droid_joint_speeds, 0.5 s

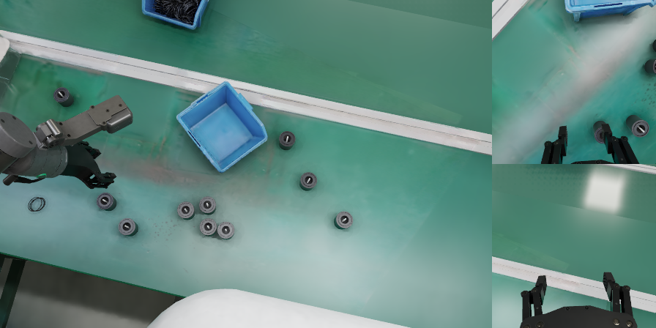R joints -7 18 22 -115 -10 54 48, 460 -339 206, 77 19 -60, 26 -96 3, 72. L joints 35 59 -16 -122 -12 61 -47, 278 335 99, 21 -19 -96, -67 -74 0, 45. Camera 126 45 903, 25 5 -97, 21 -98 0

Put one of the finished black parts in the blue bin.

[0.00, 0.00, 0.00, 0.00, 0.00, 0.00, 0.00, 0.00, 0.29, -0.07, -0.13, -0.06, -0.03, -0.13, 0.12, 0.39]
